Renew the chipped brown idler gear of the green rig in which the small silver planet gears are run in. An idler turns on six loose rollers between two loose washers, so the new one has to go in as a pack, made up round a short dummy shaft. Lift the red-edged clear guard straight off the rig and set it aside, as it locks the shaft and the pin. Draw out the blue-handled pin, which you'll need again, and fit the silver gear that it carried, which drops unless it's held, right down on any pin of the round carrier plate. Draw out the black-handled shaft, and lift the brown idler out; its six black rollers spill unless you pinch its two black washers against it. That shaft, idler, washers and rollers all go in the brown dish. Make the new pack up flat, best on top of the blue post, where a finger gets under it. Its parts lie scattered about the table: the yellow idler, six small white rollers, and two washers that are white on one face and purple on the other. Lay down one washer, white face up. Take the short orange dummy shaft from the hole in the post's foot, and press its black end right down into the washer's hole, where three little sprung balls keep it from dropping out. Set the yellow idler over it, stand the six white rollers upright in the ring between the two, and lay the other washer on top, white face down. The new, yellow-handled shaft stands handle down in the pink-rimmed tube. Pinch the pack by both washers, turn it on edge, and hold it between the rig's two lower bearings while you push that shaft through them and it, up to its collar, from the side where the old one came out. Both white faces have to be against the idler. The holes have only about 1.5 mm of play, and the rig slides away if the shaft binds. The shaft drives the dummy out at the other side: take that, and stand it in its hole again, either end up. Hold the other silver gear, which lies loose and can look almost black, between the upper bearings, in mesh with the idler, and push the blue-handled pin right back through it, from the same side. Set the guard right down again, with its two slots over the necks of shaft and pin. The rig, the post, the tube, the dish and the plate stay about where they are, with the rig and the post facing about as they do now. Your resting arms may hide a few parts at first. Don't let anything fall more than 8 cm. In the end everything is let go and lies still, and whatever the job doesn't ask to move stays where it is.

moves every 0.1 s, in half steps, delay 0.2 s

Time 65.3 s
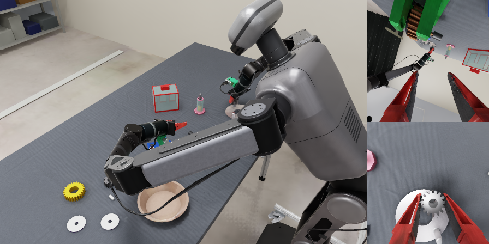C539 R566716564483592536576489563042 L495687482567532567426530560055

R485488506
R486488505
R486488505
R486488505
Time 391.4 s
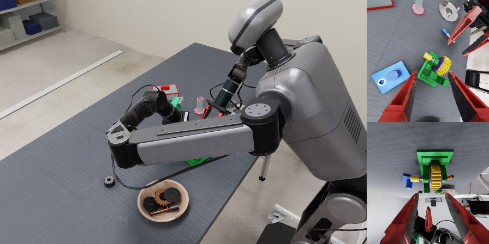C539 R524694488451577458565500424054 L500690478541581541588475460057

L515444448544542540500
L515450456536534534500
L512462465527524527500
L506476479518514516500
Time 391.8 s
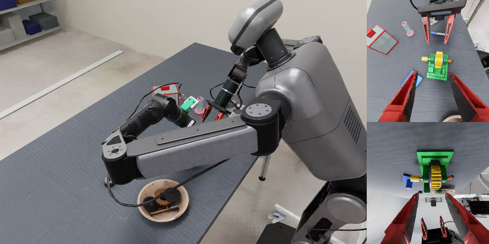C539 R524694488451577458565500424054 L504679468534576555570519431057

L499490490507504507500
L496496496
hold
hold
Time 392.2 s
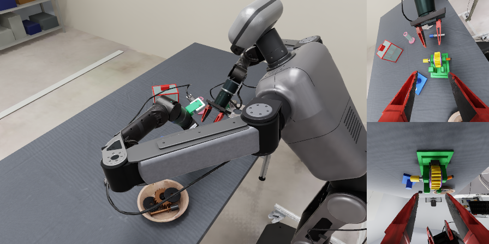C539 R524694488451577458565500424054 L505675465532574560561532427057

L496498498
L496498498
hold
hold
hold
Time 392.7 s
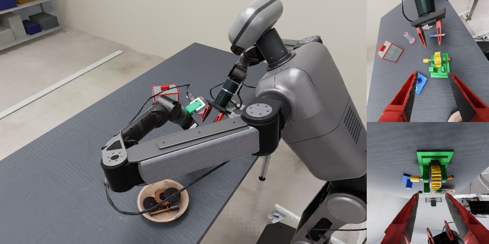C539 R524694488451577458565500424054 L505675465532574560561533428057

L502504502502502502500
L504516502505508508500
L512534499509518513500
L522552496512526519500
L532564495514530523500
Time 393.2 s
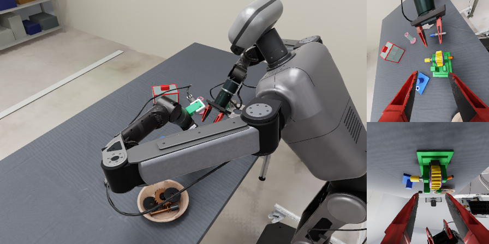C539 R524694488451577458565500424054 L505676465530573561556539427057

L539572492517534526500
L549576489519538528500
L559576486521540530500
L565572483521538530500
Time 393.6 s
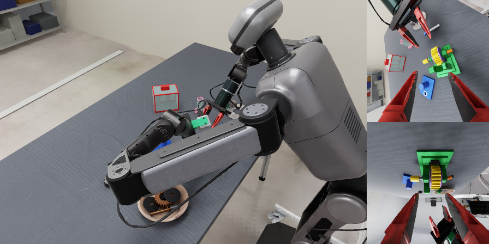C539 R524694488451577458565500424054 L508688465528571564528558423057

L566566481519536528500
L566556481519534526500
L563546483516528522500
L557536484514524519500
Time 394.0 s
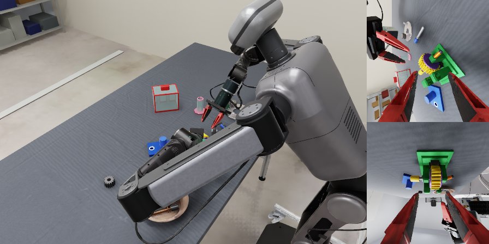C539 R524694488451577458565500424054 L517700462527568568490573432057

L547526487511518513500
L531518491505510506500
L520508496
L510502501
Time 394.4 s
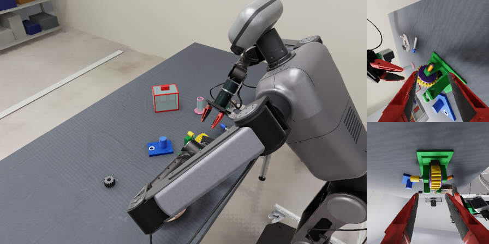C539 R524694488451577458565500424054 L525706460528565570470576442057

L506500501
L506502499
L506502499
L506500501
L502500502
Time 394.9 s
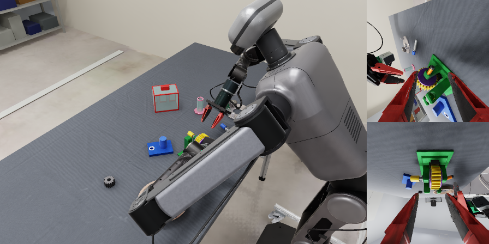C539 R524694488451577458565500424054 L526706460529565570470576443057

hold
hold
L499500506506502503500
L494500519519506510500
L493500529532508517500
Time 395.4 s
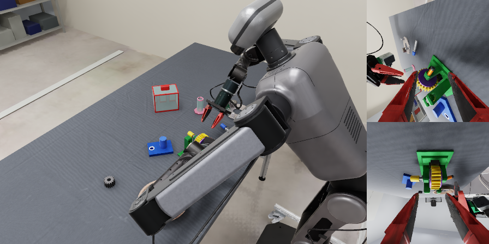C539 R524694488451577458565500424054 L527706460529564571468577445057

L497504528539512522500
L506506519535514522500
L507508507520508514500
L506508501506504503500
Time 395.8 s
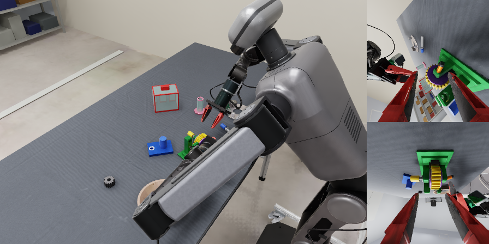C539 R524694488451577458565500424054 L526705466527550582454582466057

L502504500
hold
hold
hold
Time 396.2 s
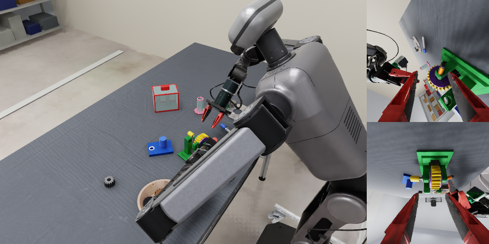C539 R524694488451577458565500424054 L527705466528546585449582473057

L498508502500502502474
L500512504500502502474
L500514504500504502485
L502512504
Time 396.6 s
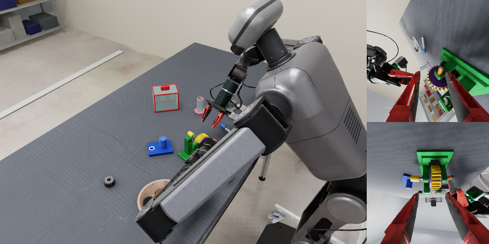C539 R524694488451577458565500424054 L526706467528546584448581473040

L500512504500502500500
L502510504500504500500
L502508502
L500506502
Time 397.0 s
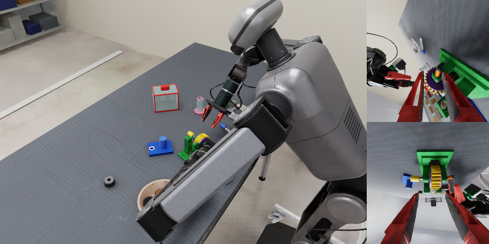C539 R524694488451577458565500424054 L526709467530546584447581475031

L500506502
L502508504
L502508502
L502506502
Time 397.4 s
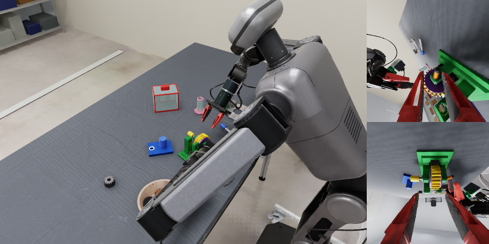C539 R524694488451577458565500424054 L526710468530546583447581475031

L502504502
L502504502
L502504502
L502506502
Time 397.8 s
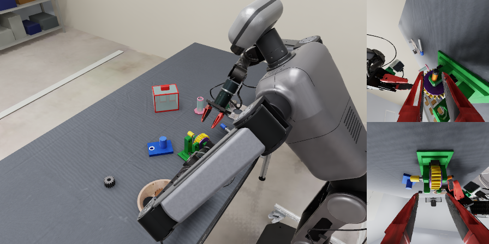C539 R524694488451577458565500424054 L527711468530546583447581475031

L502506502
L502506502
L502504502
L502504502
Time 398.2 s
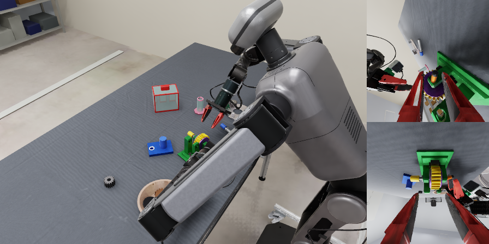C539 R524694488451577458565500424054 L527712468530546583447581475031

L502506502
L500504502
hold
hold
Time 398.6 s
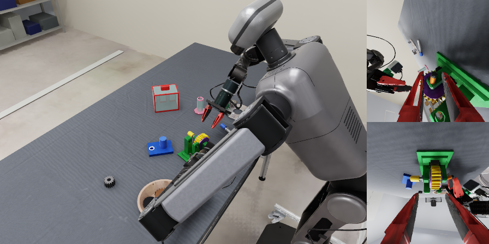C539 R524694488451577458565500424054 L527713469530546583447581475031

hold
hold
L500500500502500502468
L500500500502500502468
L502502500500500500483
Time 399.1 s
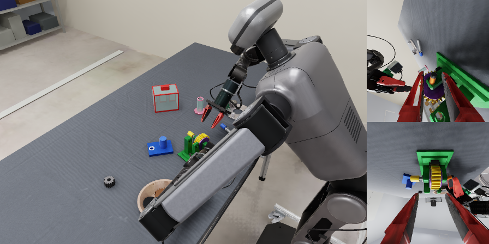C539 R524694488451577458565500424054 L527713469530546584446581475017

L500502500500500500490
L500502500500500500490
L500502500500500500490
L505502491
L508502485498498500490
L512502481
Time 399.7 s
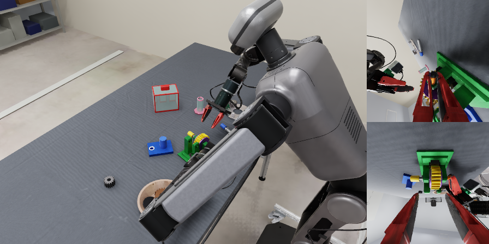C539 R524694488451577458565500424054 L527713469530545584446581476010

L512502483
L508500485
L506498485
L508496485
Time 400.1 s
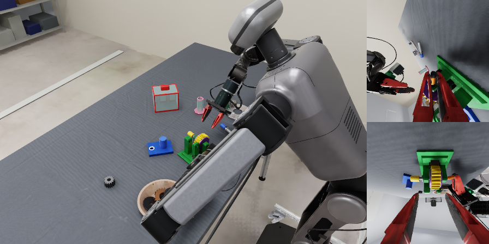C539 R524694488451577458565500424054 L529713467530546584446581475010

L505498489
L505492489
L505484489
L503476492
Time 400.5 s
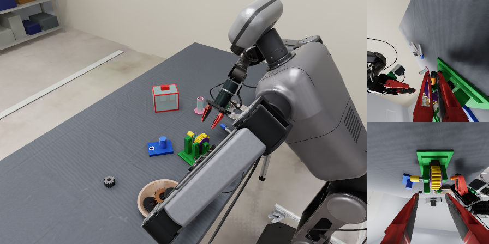C539 R524694488451577458565500424054 L531713465530546584447581475010

L497472494
L496474496
L494484499
L494494499
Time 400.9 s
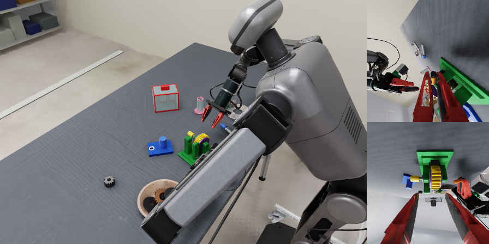C539 R524694488451577458565500424054 L532709464530546584447581475010

L496496498
L496496498
L496496500
L496498500
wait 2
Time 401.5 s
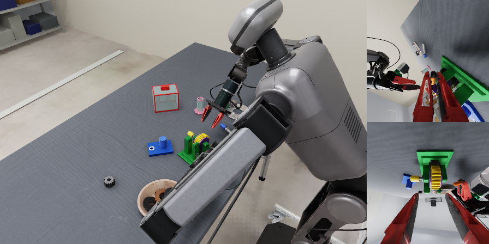C539 R524694488451577458565500424054 L532708464530546584447581475010

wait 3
L502498500500500498490
L506498497499502494490
L510498495497502486490
L512500495496502480490
L512498495497502476490
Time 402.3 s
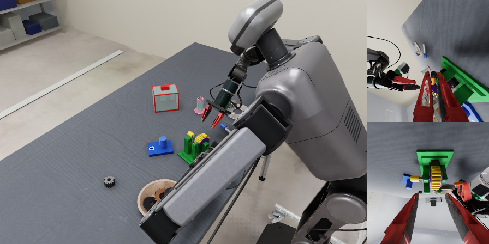C539 R524694488451577458565500424054 L532707463532545583450582474010

L512494495497502472490
L510490495494500466490
L506484497496498462490
L498478502498494460490
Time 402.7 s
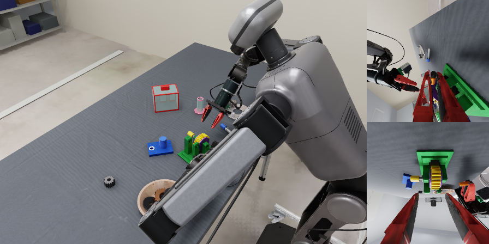C539 R524694488451577458565500424054 L536705462544539581470591472010

L488474505497490456490
L479470508499488454490
L463468514499484452490
L448466518499478452490
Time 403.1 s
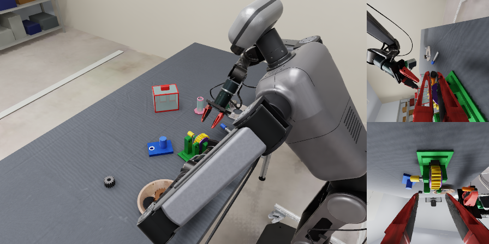C539 R524694488451577458565500424054 L536699463550524583503596470010

L436466521501474454490
L424472520501470454490
L410478520499466456490
L399484519500464460490
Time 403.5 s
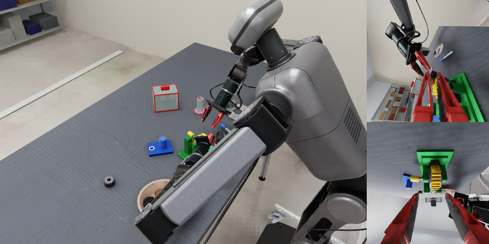C539 R524694488451577458565500424054 L526692466542509590537589474010

L393490515500462462490
L390498510498460464490
L390506502499460468490
L393510495497462474490
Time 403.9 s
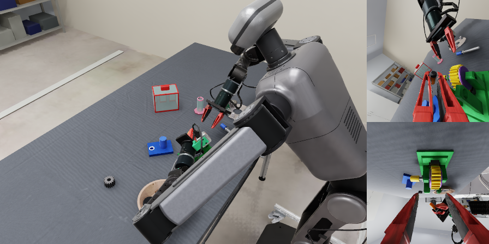C539 R524694488451577458565500424054 L506689470519500598568573487010

L401514492497464476490
L410514489498466480490
L422518486496472484490
L436516487497478488490
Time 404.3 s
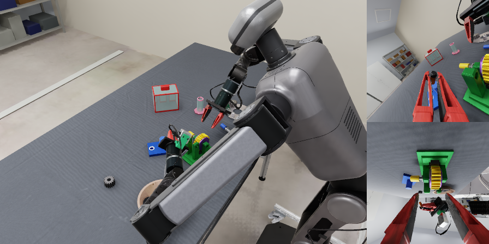C539 R524694488451577458565500424054 L483691469489500599583555509010

L453512489497482492490
L471506493497490494490
L488504497
L494502499
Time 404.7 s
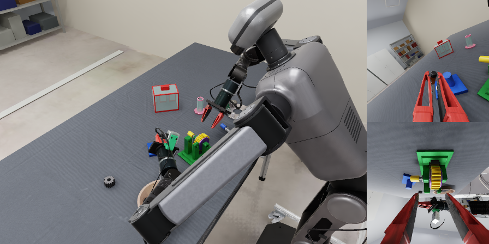C539 R524694488451577458565500424054 L474693467477504597585549518010

hold
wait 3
L495512507499498494490
L482540524493498477490
L471572547487498455490
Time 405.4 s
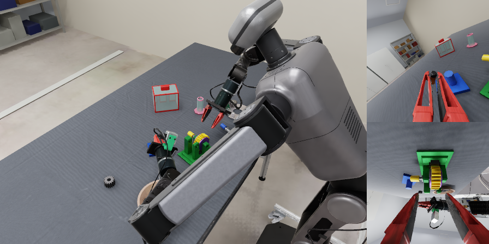C539 R524694488451577458565500424054 L473694467477504597585549518010

L469582570488498443490
L470574578492496441490
L480554573494496446490
L492528553496498466490
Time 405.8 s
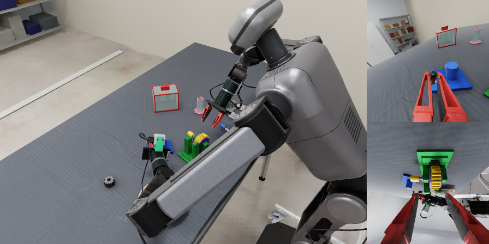C539 R524694488451577458565500424054 L465711476478523595597515519010

L501506530499500488490
L505500514
L505500506
L502500504
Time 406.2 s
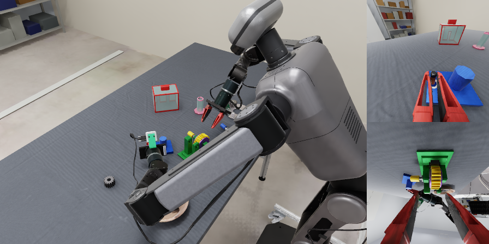C539 R524694488451577458565500424054 L463715482480528594598500521010

L502498504
L502498504
L502498504
L502500504
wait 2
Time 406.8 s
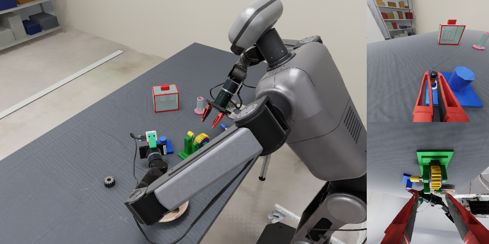C539 R524694488451577458565500424054 L463715482480528594598500520010

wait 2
L502504498
L502506498
L504508500
L504510500502500498490
L504510500
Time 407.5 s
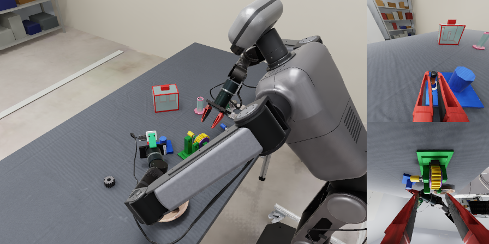C539 R524694488451577458565500424054 L463715482480528594598501520010

L504512500
L506510499
L506510499
L504510500
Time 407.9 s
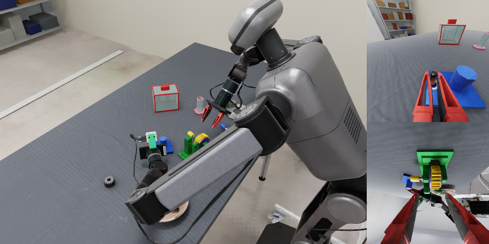C539 R524694488451577458565500424054 L463716483480527594598500520010

L504510500
L504510500502500500490
L504508498
L504508498
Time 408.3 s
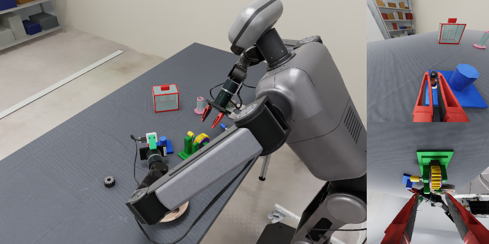C539 R524694488451577458565500424054 L463717483480526594598500520010

L504508498
L504508500
L504508500
L504508500
